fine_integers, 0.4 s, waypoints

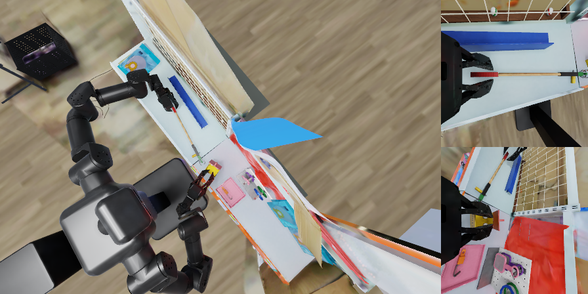R 360 -38 143, 77 30 -56, 36 -93 0, 19. L 376 435 22, -3 -27 -96, -100 9 0, 29. Camera 418 -52 1194, 6 10 -99, 84 -55 0
35992,-3759,14308,-25875,-4829,-13742,1947,37644,43542,2246,19742,-21544,2761,2860

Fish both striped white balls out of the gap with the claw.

35990,-3764,14323,-25887,-4828,-13730,1972,37694,43478,1219,19749,-21539,2780,2462
